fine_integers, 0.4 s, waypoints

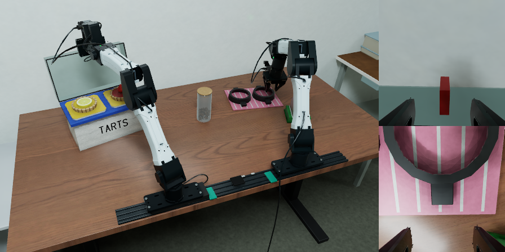R 436 -385 94, 17 -3 -99, -18 -98 0, 48. L 633 429 366, 96 19 -21, 20 -98 -1, 47. Camera -728 453 922, 75 -27 -61, -33 -94 0
43552,-38477,9357,30981,-2870,2667,4829,63315,42907,36625,-23365,-2255,-18874,4659

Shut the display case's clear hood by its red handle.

43466,-38526,9369,30947,-2879,2868,4826,64337,43238,36299,-23397,-2331,-18903,3644
